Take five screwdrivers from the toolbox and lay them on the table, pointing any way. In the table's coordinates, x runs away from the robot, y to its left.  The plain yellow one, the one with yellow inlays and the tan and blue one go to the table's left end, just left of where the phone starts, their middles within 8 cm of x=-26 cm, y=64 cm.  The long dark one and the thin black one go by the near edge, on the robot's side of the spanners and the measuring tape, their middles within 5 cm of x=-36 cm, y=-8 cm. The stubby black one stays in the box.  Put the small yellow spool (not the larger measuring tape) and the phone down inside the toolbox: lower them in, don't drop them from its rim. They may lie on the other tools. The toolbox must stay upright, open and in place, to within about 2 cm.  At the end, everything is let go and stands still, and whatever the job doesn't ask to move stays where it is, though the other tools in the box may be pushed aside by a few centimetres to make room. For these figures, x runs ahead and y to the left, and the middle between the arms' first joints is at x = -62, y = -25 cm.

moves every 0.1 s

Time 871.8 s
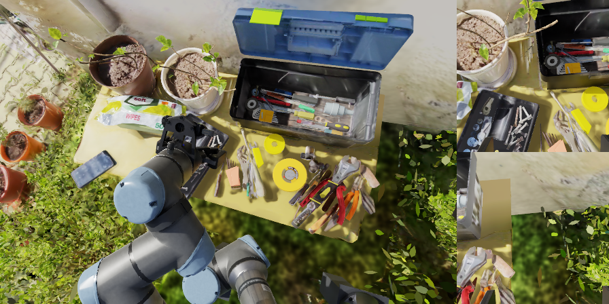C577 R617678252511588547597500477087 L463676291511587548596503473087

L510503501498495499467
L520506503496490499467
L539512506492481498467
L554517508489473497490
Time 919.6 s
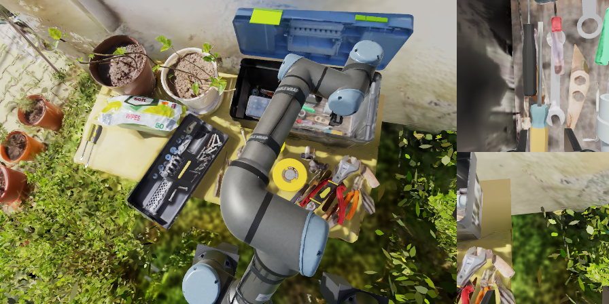C577 R617678252511588547597500477087 L562755326493597475525526593034

L496542486492501502500
L496540486493501501500
L496537488495500501500
L496531490497500501500
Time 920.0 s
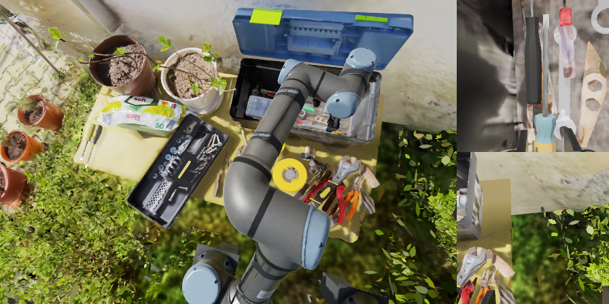C577 R617678252511588547597500477087 L561765323492595470525531591034

L496526491
L497520493
L498515495
L499510496
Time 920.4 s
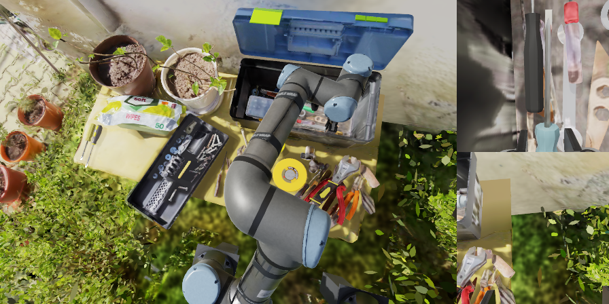C577 R617678252511588547597500477087 L561769321491595469525532591034

L499507498
L499504498500500500466
L499503499500500500466
L499502499500500500466
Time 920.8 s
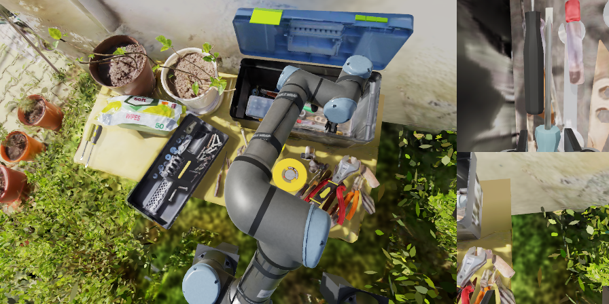C577 R617678252511588547597500477087 L561771321491595469525532591029

hold
L500494502500500500476
L501486504499500500478
L501478507499500500478
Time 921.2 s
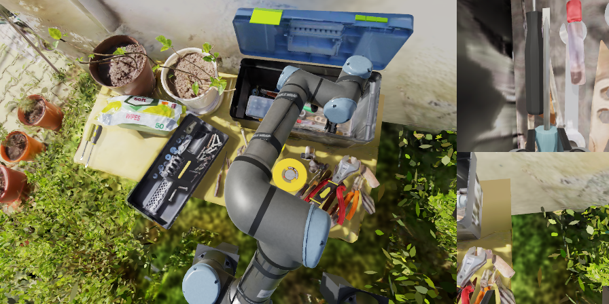C577 R617678252511588547597500477087 L561770321491594469525533591021

L502471510500500500478
L503466512502500499490
L503463514505500499490
L503461514507500498490
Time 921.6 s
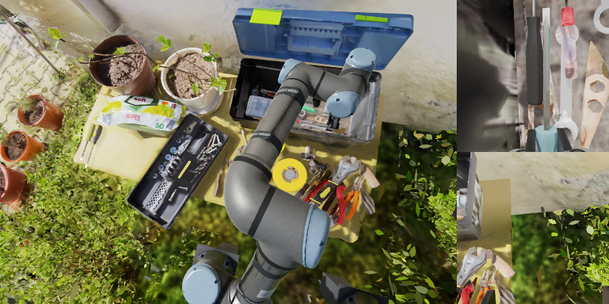C577 R617678252511588547597500477087 L561763323491595469525532591021

L503460515509500498490
L503469511507500498490
L502478508505500498490
L502486505503500499490
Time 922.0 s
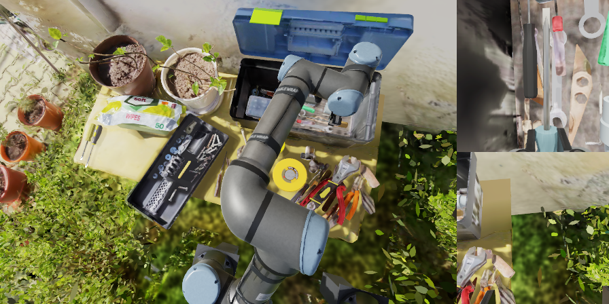C577 R617678252511588547597500477087 L562756326493596475526526593021

L501491503
L501494502
L501495502
L501496501
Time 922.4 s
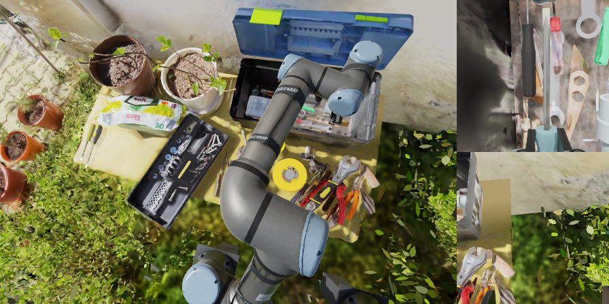C577 R617678252511588547597500477087 L562755326493597476526525593021

L500497501
hold
hold
hold
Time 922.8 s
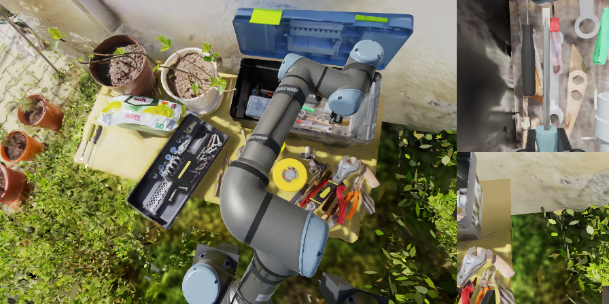C577 R617678252511588547597500477087 L562754326493597476526525593021

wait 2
L500489501501500499490
L500478501503500499490
L501455503505500498490
L501437504507500498490
L495418500510500497490
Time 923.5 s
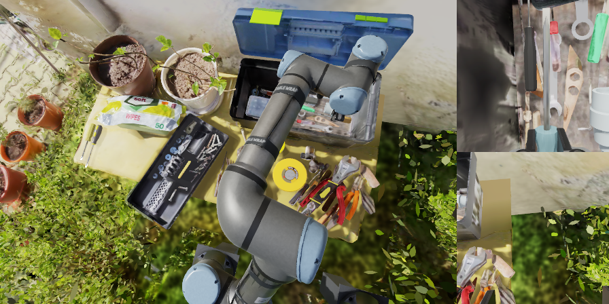C577 R617678252511588547597500477087 L562745327494598479526521594021

L488405496512500497490
L470409480512495497490
L452418465511491498490
L434442450509487499490
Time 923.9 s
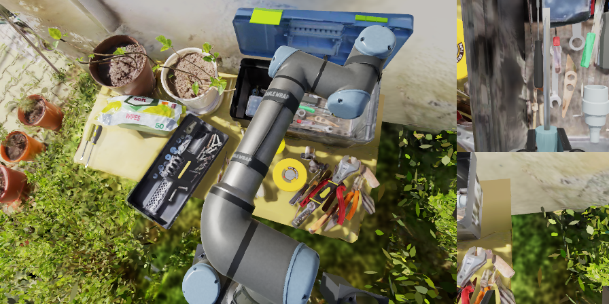C577 R617678252511588547597500477087 L556723323497599489524511597021

L422463439507484499490
L414480432506483500490
L410491428505483500490
L407498428505483500490
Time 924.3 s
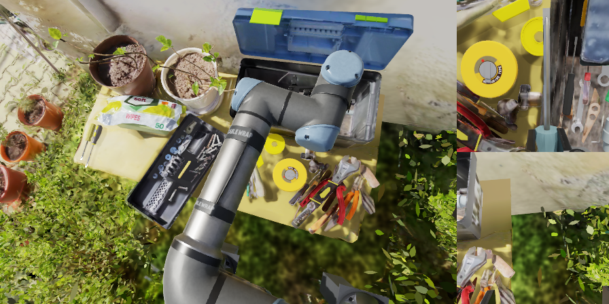C577 R617678252511588547597500477087 L536716308499600494510506599021

L405502429504483500490
L401504435504482499490
L398506440504482499490
L394507449504481500490
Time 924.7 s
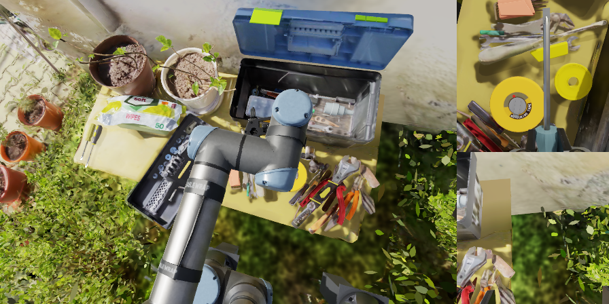C577 R617678252511588547597500477087 L515715294500600497497503600021

L391509456503481500490
L389510467502480500490
L386511475501479500490
L385513484500479500490
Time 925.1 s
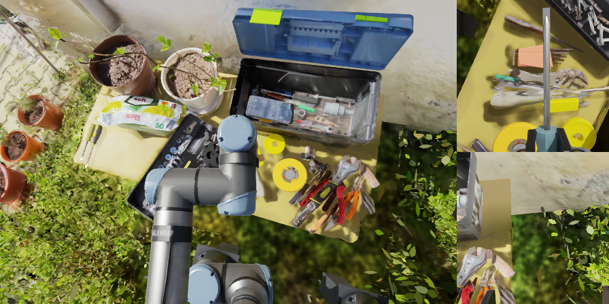C577 R617678252511588547597500477087 L485717284500600500479500598021

L384513492500479500490
L384514499500480500490
L383514504500480500490
L383515507500480500490
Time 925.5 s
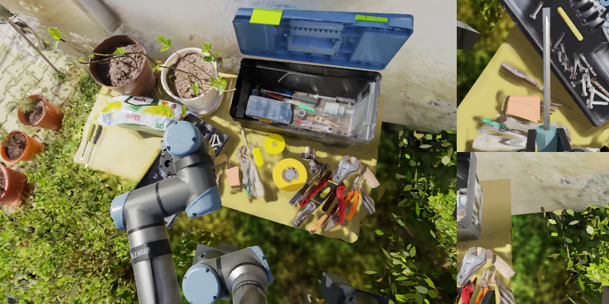C577 R617678252511588547597500477087 L457720284500600500463500593021

L382515509500480500490
L382516509499480500490
L382515510499480500490
L381514510500480500490
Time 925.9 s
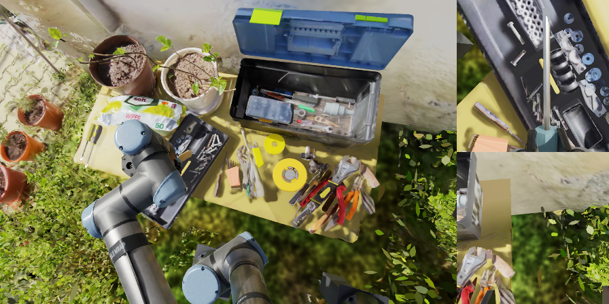C577 R617678252511588547597500477087 L429724287500600500448500585021

L381514511500479500490
L381514511500479500490
L381515511500479500490
L381518513500479500490
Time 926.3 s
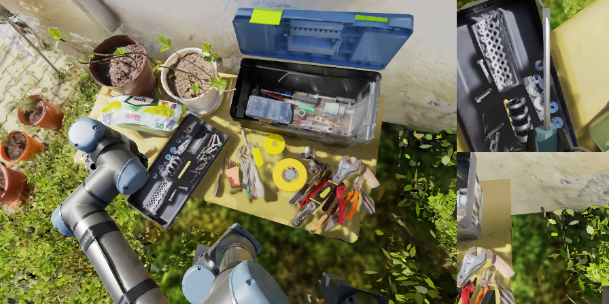C577 R617678252511588547597500477087 L401727290500600500434500575021

L382520514500479500490
L384527518500479500490
L386533522500480500490
L393544528500483500490
